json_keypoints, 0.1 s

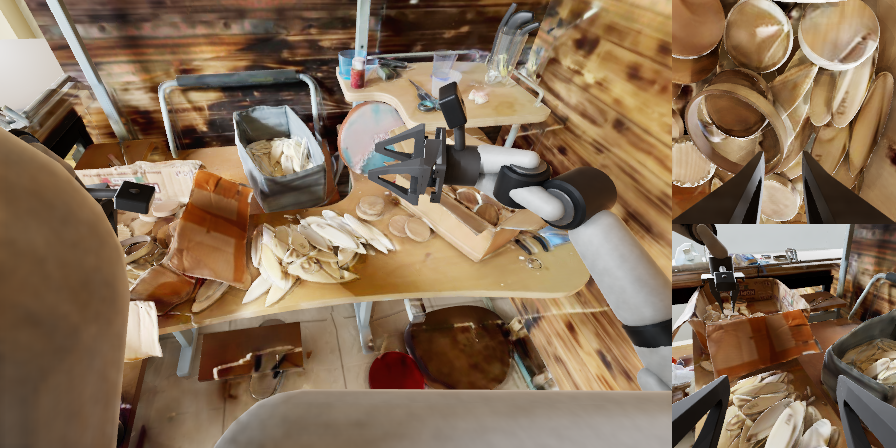R 474 -7 198, 22 97 -10, 98 -22 0, 69. L 401 416 76, -3 -9 -100, -99 -14 5, 24. Base. Camera 65 61 483, 70 -1 -71, 0 -100 1
{"right": {"points": [448.2, -123.2, 210.1, 431.2, 3.0, 198.3, 517.7, -16.4, 198.3]}, "left": {"points": [405.4, 426.3, 195.4, 379.5, 412.5, 77.0, 423.0, 418.5, 74.9]}, "base": [0.0, 0.0, 0.000]}

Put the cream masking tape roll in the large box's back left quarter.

{"right": {"points": [448.2, -123.3, 210.1, 431.4, 2.9, 198.3, 517.8, -16.7, 198.2]}, "left": {"points": [408.0, 424.1, 174.2, 379.1, 408.0, 56.7, 423.1, 413.6, 53.5]}}
